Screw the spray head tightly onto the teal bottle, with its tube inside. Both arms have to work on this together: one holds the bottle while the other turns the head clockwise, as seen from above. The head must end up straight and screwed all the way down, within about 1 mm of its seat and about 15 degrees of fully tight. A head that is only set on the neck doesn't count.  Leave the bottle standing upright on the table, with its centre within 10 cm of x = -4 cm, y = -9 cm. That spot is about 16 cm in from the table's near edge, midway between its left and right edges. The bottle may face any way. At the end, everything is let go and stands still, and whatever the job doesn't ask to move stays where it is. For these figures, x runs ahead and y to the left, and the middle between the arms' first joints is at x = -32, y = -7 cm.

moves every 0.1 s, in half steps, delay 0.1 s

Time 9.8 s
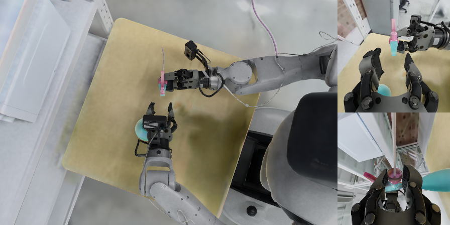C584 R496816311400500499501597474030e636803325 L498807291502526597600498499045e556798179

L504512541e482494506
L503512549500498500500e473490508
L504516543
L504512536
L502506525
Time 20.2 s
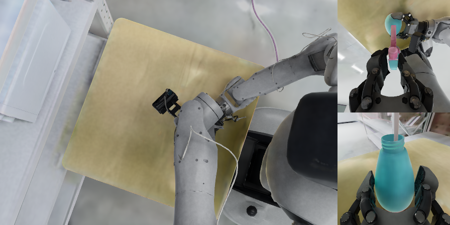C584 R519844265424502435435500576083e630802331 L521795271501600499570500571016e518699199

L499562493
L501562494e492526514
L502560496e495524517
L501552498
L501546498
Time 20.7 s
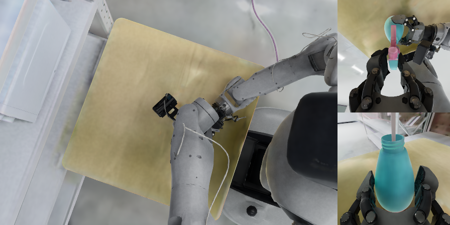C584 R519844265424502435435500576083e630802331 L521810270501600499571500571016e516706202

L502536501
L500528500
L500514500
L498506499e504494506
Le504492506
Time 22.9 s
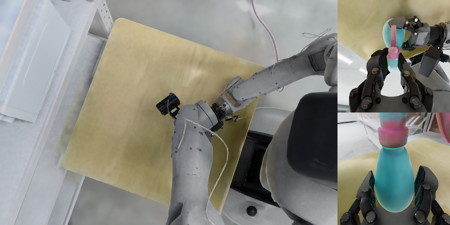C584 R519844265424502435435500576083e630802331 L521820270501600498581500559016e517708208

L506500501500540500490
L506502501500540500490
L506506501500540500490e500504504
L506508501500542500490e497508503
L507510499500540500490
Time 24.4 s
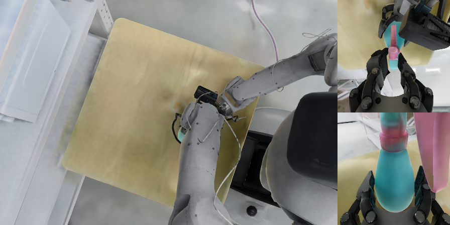C584 R518844265424502435435500576083e630802331 L524821270498600499589501455016e519706212

L508504492501540498490e495506491
L508502492501540498490e492508488
L508502492498538499490
L508502492498540499490
L508504492498540499490
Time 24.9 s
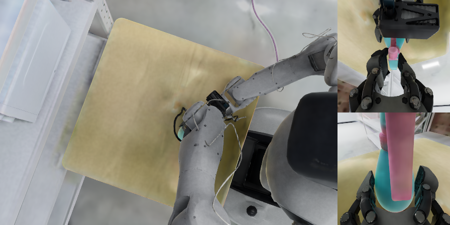C584 R518844265424502435435500576083e630802331 L525821270498600500567501426016e518706211

L508504492500540500490
L508504492501540498490e489514485
L506504492499540497490e488516482
L506506492499538497490
L506508492498538499490
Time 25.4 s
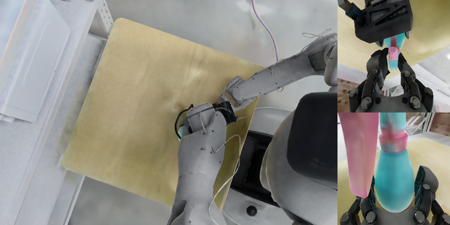C584 R518844265424502435435500576083e630802331 L526821269498600500536501407016e517708208

L506510492498540499490
L504510491498540499490
L504512491501538498490e502498501
L504508491501538498490e507486505
L503504488497540501490
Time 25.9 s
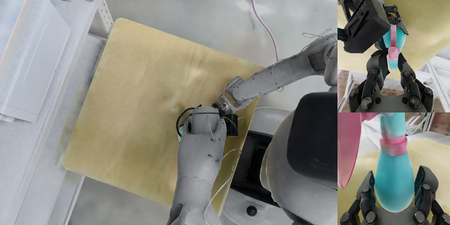C584 R518844265424502435435500576083e630802331 L526822268498600502501502400016e516709207

L503500488497540501490
L502500490498540499490
L500500489498540499490e521464518
L500500489498540499490e529452530
L499504487497542501490
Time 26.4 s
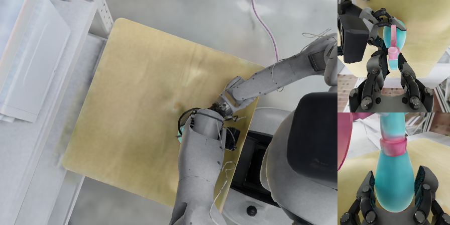C584 R518844265424502435435500576082e630802331 L526822267499600502465502406016e518705208

L498508488497540501490
L500508489497538501490
L498506488497540501490
L498502488498540499490
L498498490498540499490
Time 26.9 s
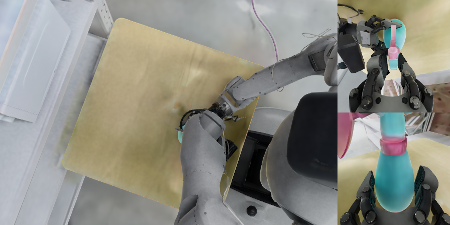C584 R518844265424502435435500576082e630802331 L525822266499600503434501425016e522700212

L498496490497540501490
L498498490497540501490
L495504491499540502490
L494508493500538500490
L496508494498538499490
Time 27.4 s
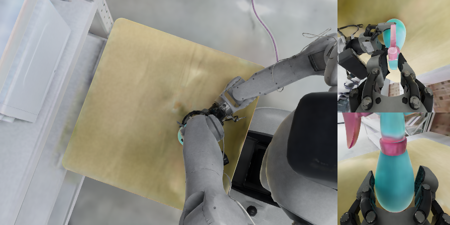C584 R519844265424502435435500576082e630802331 L524822265500600503411501454016e525696214

L496506494497540501490
L500500500500500500490
L500500500500500500481
L503502499500508500482
L501502498500508500483
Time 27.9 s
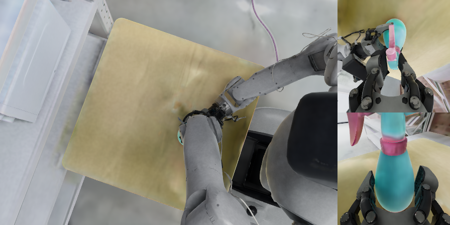C584 R518844265424502435435500576082e630802331 L524822265501600503405502468018e525696215

L501502498500502500482
hold
R501502498500498500514 L501502498500502500522
R501502498500498500510 L501502498500502500522
R500502500500500500508 L501502498500500500518
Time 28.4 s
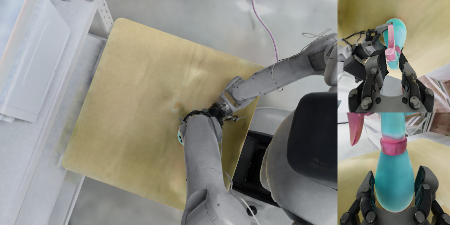C584 R519844265424502435435500576087e630802331 L524822266500600503405501470029e526696215

R497498503
R497498503
hold
hold
R504498506500500500508 L501490498
R511498511500500500508 L501478498
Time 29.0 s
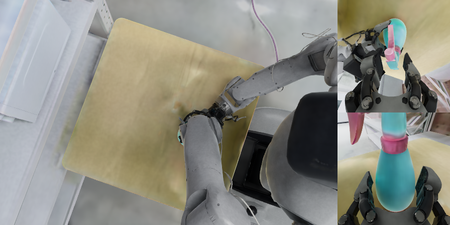C584 R519845265424502435435500576093e630802331 L524822265501600503405502470039e526695214

R532494527500500500527 L497446497500500500508
R548488540499500502523 L494420493500500500508
R561484552500500500515 L488412482502500501513
R564480555 L484416471502500501509
R557476546 L483436464501500503510
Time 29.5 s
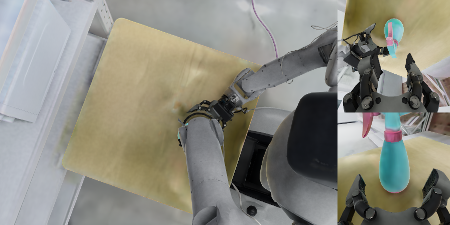C584 R528843274424502435435500576120e637797337 L523808261502600502405502470051e529686207

R546476535 L481454464501500503506
R525482517 L491478475
R508492506 L494492493
R501494498
R501494498 Le494504493
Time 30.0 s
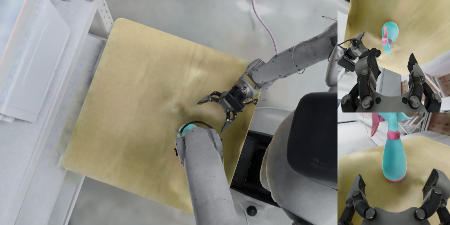C584 R536840280424502435435500576120e643791343 L521800256501600502405502470059e532681199

R501494498 Le494504493
R501494498
R500496500
hold
hold
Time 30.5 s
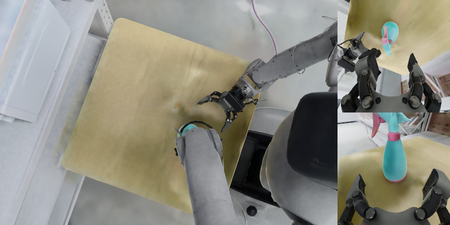C584 R536839280424502435435500576120e644791343 L521800256501600502405502470059e532681198

hold
hold
hold
hold
hold
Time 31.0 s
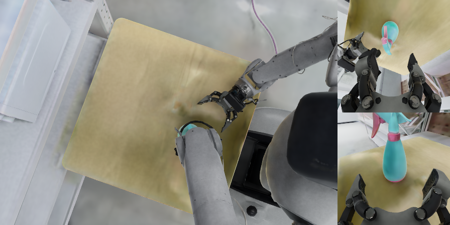C584 R536839280424502435435500576120e644791343 L521800256501600502405501470059e532681198

hold
hold
hold
hold
hold
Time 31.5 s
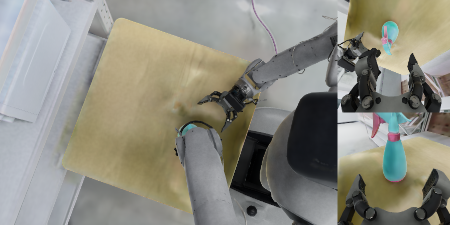C584 R536839280424502435435500576120e644791343 L521800256501600502405501470059e532681198

done
